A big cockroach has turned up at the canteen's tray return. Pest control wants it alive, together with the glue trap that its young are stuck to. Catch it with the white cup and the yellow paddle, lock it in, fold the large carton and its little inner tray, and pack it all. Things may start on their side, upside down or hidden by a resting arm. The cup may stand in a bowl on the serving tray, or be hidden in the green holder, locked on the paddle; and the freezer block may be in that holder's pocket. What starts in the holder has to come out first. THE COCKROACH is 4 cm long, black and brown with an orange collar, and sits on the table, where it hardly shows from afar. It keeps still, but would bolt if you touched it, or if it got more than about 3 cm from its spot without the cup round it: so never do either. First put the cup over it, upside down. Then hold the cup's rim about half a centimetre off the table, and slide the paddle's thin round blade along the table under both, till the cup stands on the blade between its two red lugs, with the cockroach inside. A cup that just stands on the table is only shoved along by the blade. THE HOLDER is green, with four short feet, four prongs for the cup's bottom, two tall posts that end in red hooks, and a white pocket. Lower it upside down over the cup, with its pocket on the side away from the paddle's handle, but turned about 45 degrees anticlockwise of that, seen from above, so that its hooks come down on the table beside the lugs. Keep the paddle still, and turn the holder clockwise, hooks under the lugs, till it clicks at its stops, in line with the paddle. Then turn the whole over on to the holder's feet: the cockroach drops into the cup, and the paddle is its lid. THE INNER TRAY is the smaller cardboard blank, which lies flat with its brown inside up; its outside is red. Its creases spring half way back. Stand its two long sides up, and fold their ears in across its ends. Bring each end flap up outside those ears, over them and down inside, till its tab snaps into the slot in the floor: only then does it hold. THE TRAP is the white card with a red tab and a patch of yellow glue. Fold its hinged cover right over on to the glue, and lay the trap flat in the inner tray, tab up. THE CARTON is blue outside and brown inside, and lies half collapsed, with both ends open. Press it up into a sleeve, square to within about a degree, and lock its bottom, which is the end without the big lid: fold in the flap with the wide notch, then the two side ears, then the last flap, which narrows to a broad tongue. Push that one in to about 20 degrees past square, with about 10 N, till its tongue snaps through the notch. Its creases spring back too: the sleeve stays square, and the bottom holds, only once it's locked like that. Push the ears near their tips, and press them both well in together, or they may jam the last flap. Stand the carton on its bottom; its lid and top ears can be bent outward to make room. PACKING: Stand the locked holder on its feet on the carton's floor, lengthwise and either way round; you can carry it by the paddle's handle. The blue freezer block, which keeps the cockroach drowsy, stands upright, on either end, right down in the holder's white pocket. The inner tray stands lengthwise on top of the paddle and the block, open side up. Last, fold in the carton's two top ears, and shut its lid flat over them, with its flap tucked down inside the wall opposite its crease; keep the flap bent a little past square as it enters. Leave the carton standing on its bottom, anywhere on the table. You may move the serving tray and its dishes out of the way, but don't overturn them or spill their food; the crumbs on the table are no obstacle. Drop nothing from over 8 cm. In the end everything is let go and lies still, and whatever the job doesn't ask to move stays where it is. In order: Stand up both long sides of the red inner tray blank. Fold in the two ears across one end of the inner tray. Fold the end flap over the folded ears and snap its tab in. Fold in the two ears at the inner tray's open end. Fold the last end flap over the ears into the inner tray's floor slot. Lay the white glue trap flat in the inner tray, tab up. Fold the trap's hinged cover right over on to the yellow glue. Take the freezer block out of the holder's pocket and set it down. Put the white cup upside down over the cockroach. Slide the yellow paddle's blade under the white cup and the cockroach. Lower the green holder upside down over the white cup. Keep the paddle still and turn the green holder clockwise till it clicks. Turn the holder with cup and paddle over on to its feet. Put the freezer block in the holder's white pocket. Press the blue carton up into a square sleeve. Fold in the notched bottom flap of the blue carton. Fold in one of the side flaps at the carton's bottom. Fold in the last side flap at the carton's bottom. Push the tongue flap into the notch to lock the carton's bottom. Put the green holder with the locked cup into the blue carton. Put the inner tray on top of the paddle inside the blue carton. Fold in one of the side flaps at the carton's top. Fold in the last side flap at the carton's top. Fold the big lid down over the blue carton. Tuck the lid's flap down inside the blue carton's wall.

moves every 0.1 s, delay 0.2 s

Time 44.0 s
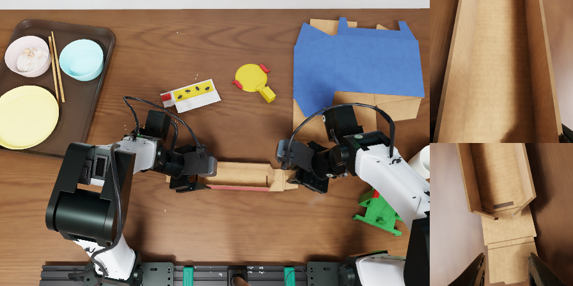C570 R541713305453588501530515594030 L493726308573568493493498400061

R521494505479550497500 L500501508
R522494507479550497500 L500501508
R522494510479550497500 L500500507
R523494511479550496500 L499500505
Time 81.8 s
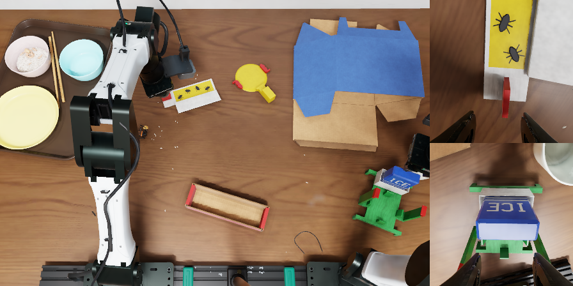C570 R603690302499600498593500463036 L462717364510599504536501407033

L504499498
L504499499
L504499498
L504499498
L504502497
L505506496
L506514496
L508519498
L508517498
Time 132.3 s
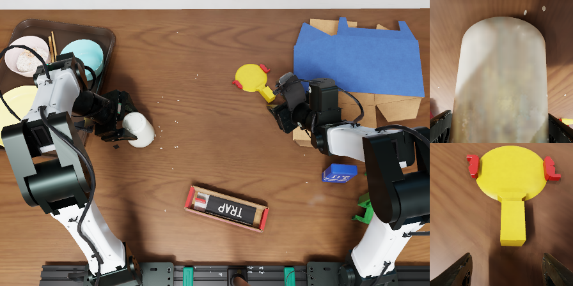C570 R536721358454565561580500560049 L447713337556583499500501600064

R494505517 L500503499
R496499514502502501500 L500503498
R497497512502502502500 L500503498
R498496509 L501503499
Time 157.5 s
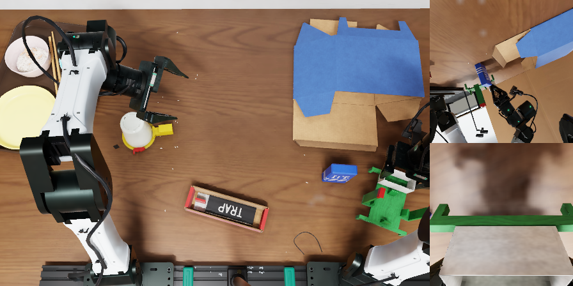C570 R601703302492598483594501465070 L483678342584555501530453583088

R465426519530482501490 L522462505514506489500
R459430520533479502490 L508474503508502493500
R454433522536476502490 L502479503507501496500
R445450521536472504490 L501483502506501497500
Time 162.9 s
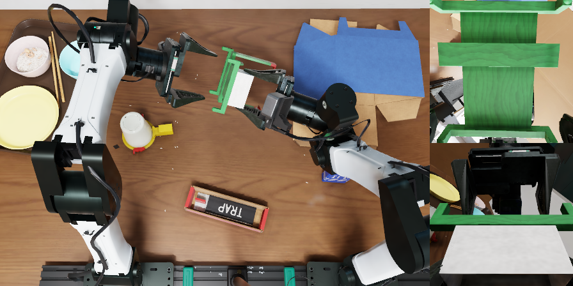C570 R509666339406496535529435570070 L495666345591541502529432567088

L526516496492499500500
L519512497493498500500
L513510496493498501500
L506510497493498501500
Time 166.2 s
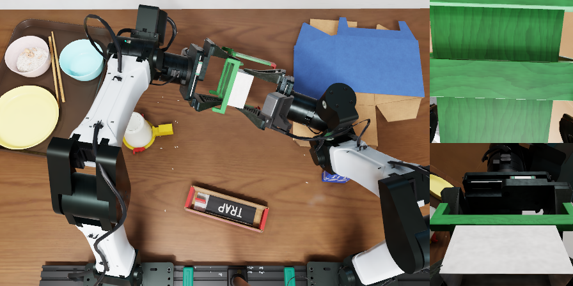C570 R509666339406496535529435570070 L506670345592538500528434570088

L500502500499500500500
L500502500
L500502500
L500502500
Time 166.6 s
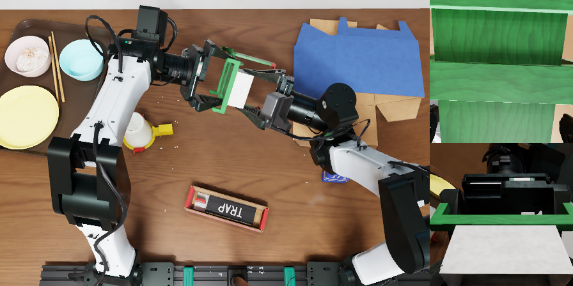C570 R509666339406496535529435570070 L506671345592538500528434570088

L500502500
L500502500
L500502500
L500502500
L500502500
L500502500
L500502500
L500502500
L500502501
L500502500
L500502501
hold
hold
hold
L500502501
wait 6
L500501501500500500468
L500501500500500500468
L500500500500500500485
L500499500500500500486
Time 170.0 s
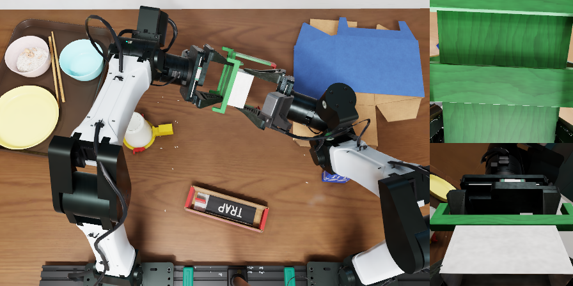C570 R509666339406496535529435570076 L506671345592539499528435571071

R523502491 L501494499
R535505486499501500500 L489492499509501503490
R544510485497501500500 L477489500517502508490
R534527493489498496500 L463492497529504515490
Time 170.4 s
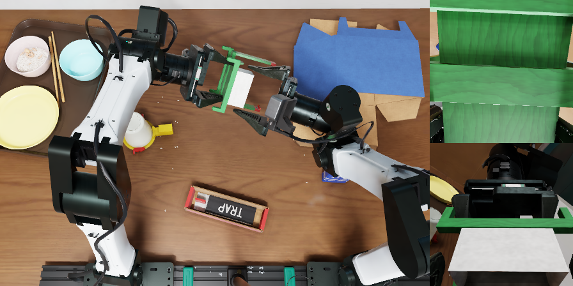C570 R512665337406495535529434569090 L506671345592539499528435571071

R521542502482494492500 L452495497539506520490
R509551506479492489500 L446494493544510525490
R503548511483491489500 L445493489545514528490
R489548511486491488500 L444493490544518531490
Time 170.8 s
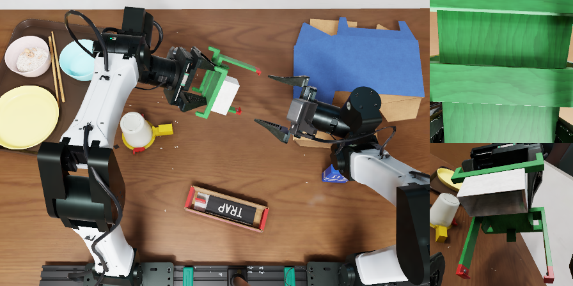C570 R521674335406506533525446581090 L496673343586551503541429557071

R477549511488491488500 L442494492543520533490
R463545510490491488500 L441495492540523535490
R454544509490493489500 L440494492537525536490
R452543509489495489500 L439493491533529537490
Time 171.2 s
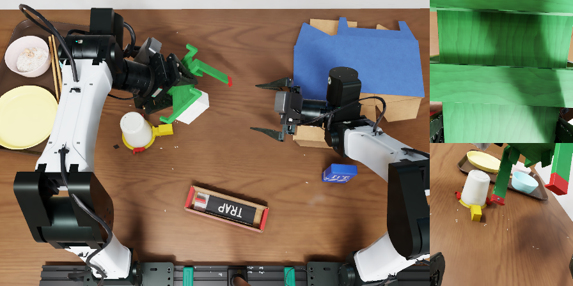C570 R516689338405525519510467594090 L480672339570570513567429521071

R453545509486497489500 L438492492530531538490
R453546509484498489500 L437491491526534538490
R453546509483499489500 L436491490523535538490
R452546508482498489500 L438498488519537537490
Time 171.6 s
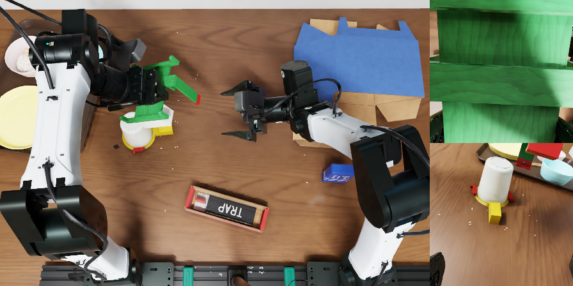C570 R499700339407536505497477597090 L463673336549586516587453484071

R452546507482498489500 L439506486515539537490
R464537506486499492500 L456511487510529528490
R477529504490500494500 L471516489506519519490
R491520504494501496500 L483510493504509511490
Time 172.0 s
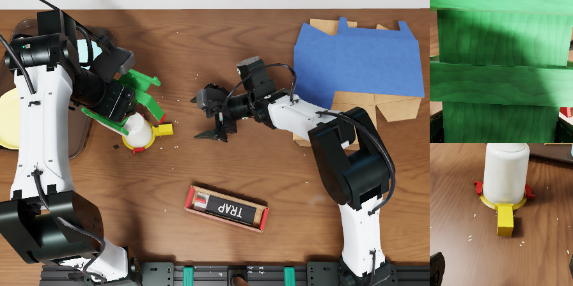C570 R481711340411545493489494599090 L446676333525595516584486448070

R498516504496502497500 L488501493503504507490
R501516502496502497500 L491495495504501505490
R502517500496501497500 L492494496504500504490
R501517500496501497500 L493494496504499504490
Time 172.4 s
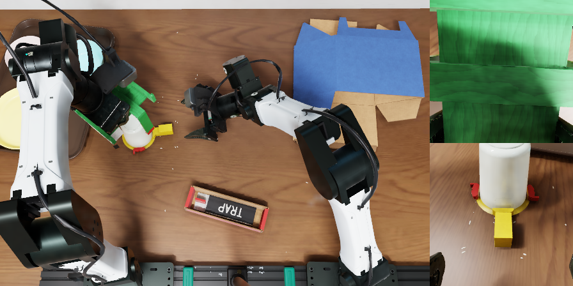C570 R477713341412547491488498599090 L442680332518597515578495437070

R501516500496501498500 L493494496503498503490
R501517500496501498500 L493494496503498503490
R501517500496501498500 L493493496503498503490
R501517500496501498500 L493493496503498503490
R501516500496501498500 L493493496503498503490
R501516500497501498500 L493494496503498503490
R501516500497501498500 L493493496503498503490
R502516500497501498500 L495495496503498503490
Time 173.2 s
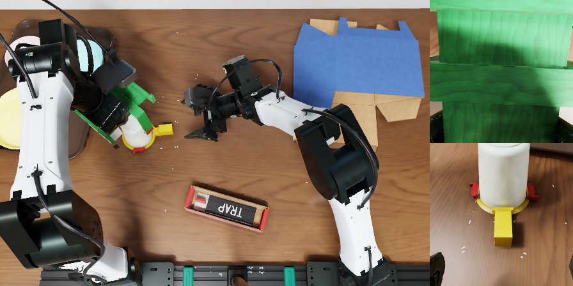C570 R477713341412547491489499599090 L442680332517597515577496436070

R501516500497501498500 L496497497502499502490
R501516500497501498500 L496497497502499502490
R502516500497501498500 L496497497
R501516500497501498500 L496497497
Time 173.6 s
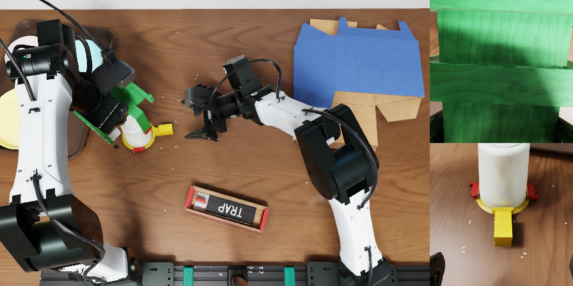C570 R477713341412547491489499599090 L441680331517597516577497437070

R501516500497501498500 L496497497
R501516500497501498500 L496497497
R501516500497501498500 L496497497
R501516500497501498500 L496497498
R501514500497501498500 L498498499
R501508500
R500502501
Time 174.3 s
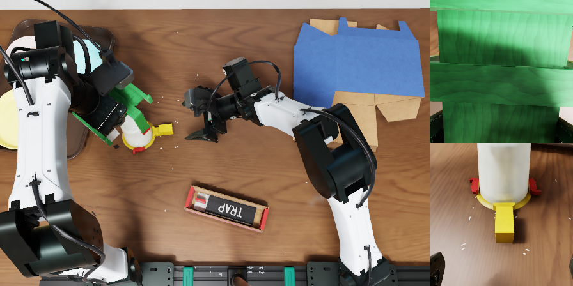C570 R477717341413548490489502599090 L440679331515597518578499437070

hold
hold
R496501501500500500460
R493503501501500500460
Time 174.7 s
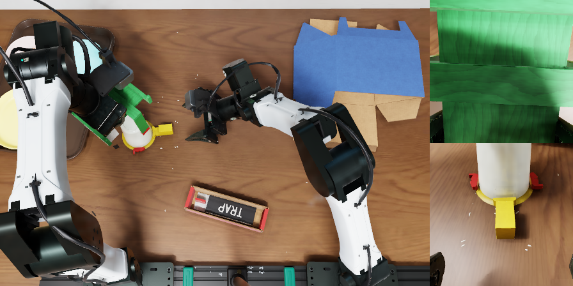C570 R477717341413549490490502599090 L440679331515597518578500437070

R488506500501500500480
R485508498
R482511498
R480511498
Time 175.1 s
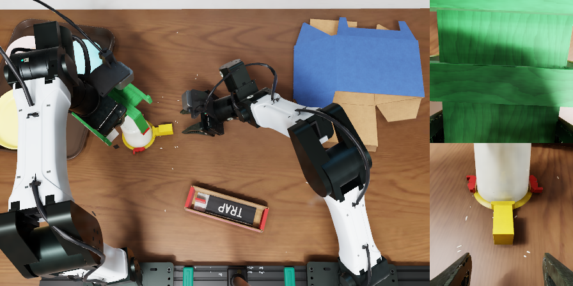C570 R474718341413548490489500599050 L440679331515597518578500437070

R478513499
R477514498
R483512499
R489509499498501499500
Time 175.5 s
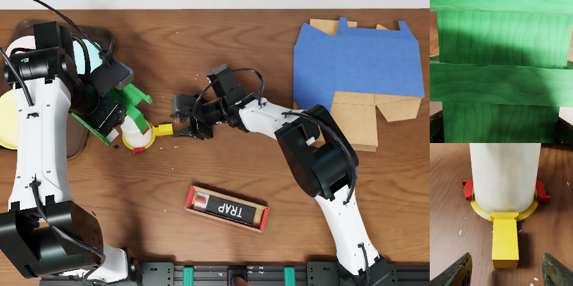C570 R468722340413548490489500599050 L440679331515597518578500437070

R495505502
R498502503
R500501502
hold
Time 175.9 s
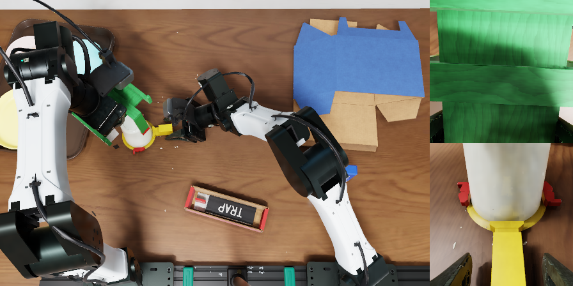C570 R464724339413549490489502599050 L440679331515597518578500437070

hold
R500501501500500500460 L501507501498499500490
R500501501500500500460 L501513502497499500490
R500501501500500500473 L501519502496499500490
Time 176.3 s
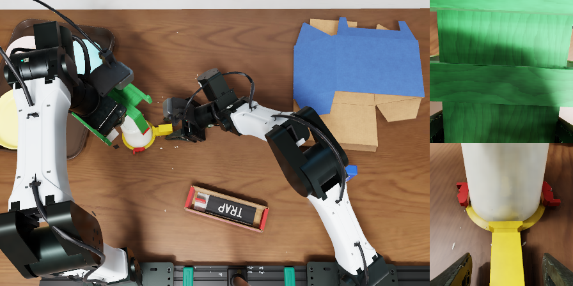C570 R464724339413549490489502599039 L440679331515597518578500437070

R500501501500500500481 L501523502495499500490
R500501501500500500481 L501530501495499500490
R500501501500500500481 L501536501495499499490
L502540498494499499490
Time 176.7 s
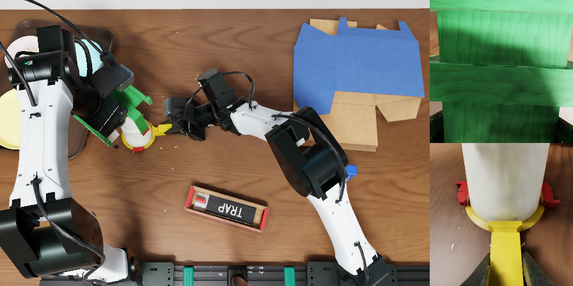C570 R464724339413549490489502599020 L440683332514597519579501438070

L503539498495500499490
L503537498496500499490
L503534498496500499490
L503530497496500499490
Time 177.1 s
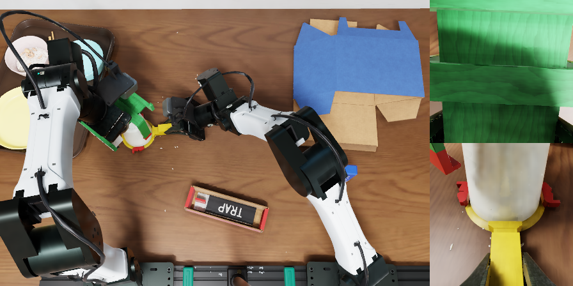C570 R464724339413549490489501599020 L439694332514597519579501439070

L503527498496500499490
L503525498496500499490
L503524498496500499490
L503519498496500499490
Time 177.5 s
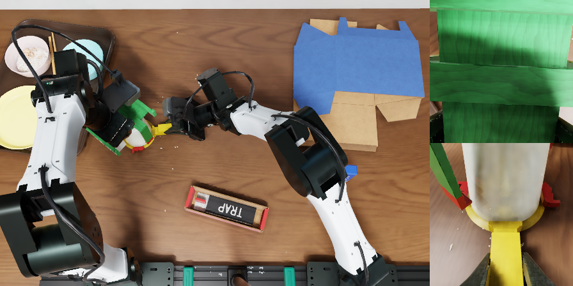C570 R464724340413549490489501599020 L439699331514597519579501439070

L503514498496500499490
L503510499496500499490
L503510499496500499490
L503510499496500499490
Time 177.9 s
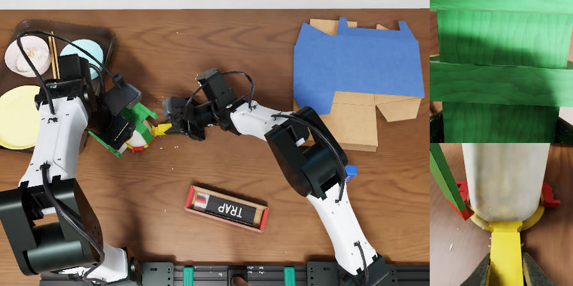C570 R464724340413549490489501599020 L439702331514597519579501439070

L503510499496500499490
L503510499496500499490
L503510499496500499490
L503507499
L503503500
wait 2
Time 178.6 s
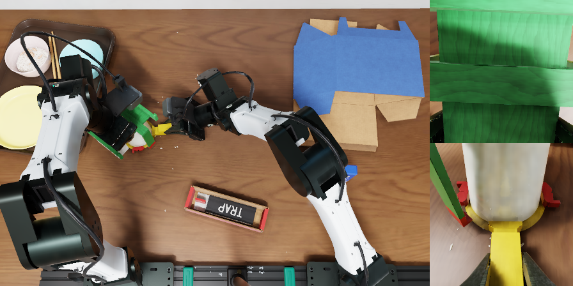C570 R464724340413549490489501599020 L440705331514598516579499439070

hold
L500498504500501501490
L499496508501501501490
L498498509
L497498510501500502490
L498502507500500501490
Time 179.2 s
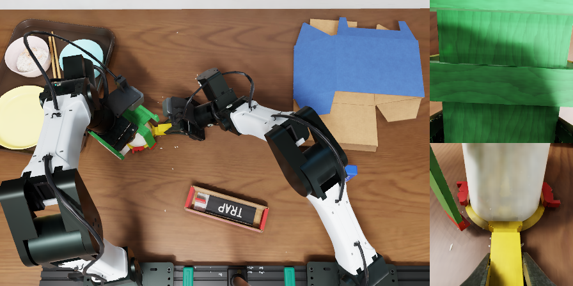C570 R464724339413549490489501599020 L440706331514598514579498439070

L499505504499500501490
R499492501 L499505504
R498484503502500501490 L499505504
R497476502502499503490 L498501504
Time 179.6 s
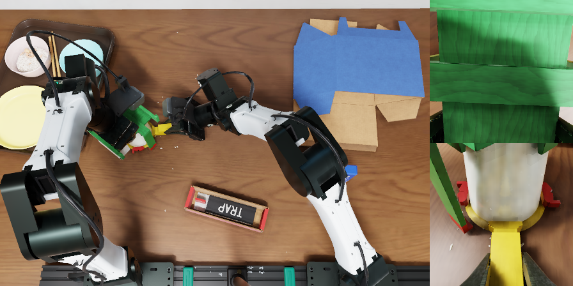C570 R464724339413549490489501599020 L440707331514598513579497439070

R495468500503497506490 L497498504500500502490
R494463499503496507490 L497502500498500502490
R493458498504495509490 L497505497497500502490
R492455499505495509490 L497506496497500502490
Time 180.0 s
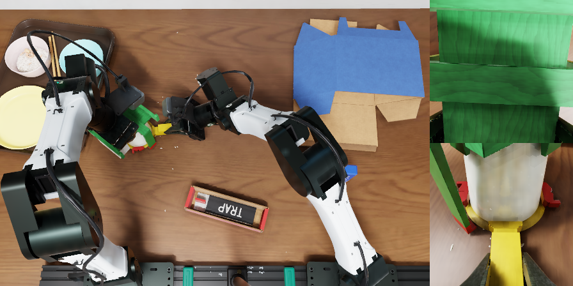C570 R464724339413549489489502599020 L440707332514598513579497439070

R492453501505495509490 L497507496497500502490
R492454502506496509490 L497507495496500502490
R492454502506496509490 L497507495496500502490
R492454501506496509490 L497507496497500502490
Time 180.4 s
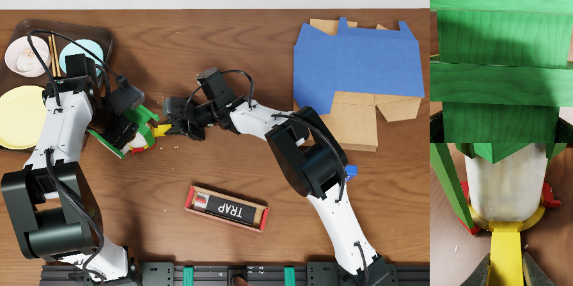C570 R463724339413548488488504599020 L440707332513598513579497439070

R492454501506496509490 L497507497497500502490
R492454501506496509490 L497507495496500501490
R492454502506496509490 L497507495497500501490
R492454502506496509490 L497507496497500502490
R493455502506496509490 L497507496496500502490
R493455502506496509490 L497507495496500502490
R492455501506496509490 L497507496497500502490
R492455501506496509490 L497507497497500502490
R492455501506496509490 L498507496497500501490
R493455502506496509490 L498507496497500501490
R493455502505496509490 L497507495496500502490
R493463502505497508490 L498503497498501501490
R494470502504498506490 L500498498500502500490
R494470502504498506490 L496499502500506500490
R494469503504498506490 L492499506500509501490
R494469503504498506490 L491499508501515501490
R494469503504498506490 L491499508501520501490
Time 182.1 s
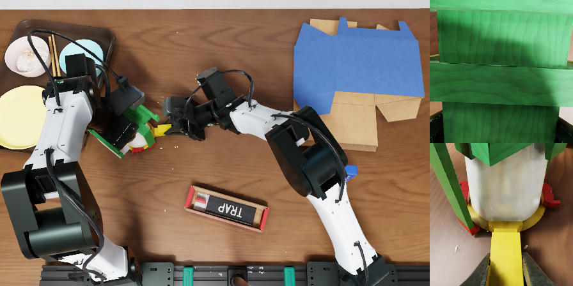C570 R463724339413548488488503599020 L440707332514598512577497436070

R494469503504498506490 L490500507501523501490
R494469503504498506490 L489500508501525501490
R495470503504498506490 L489500508502526501490
R495470503504498506490 L489501508502527502490
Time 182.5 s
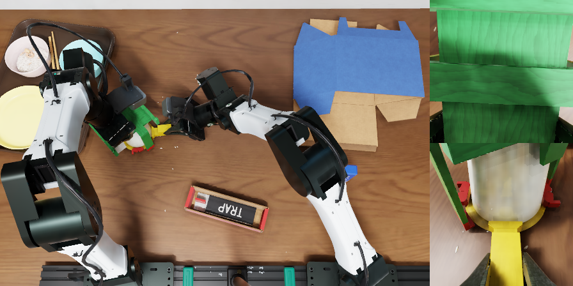C570 R463724339413548488488504599020 L439707333516598509565496425070

R495471503504498506490 L489500508502527502490
R494472502504498505490 L490500509502527502490
R495474502504498505490 L492500510502528501490
R496476502504499504490 L495500511503529501490
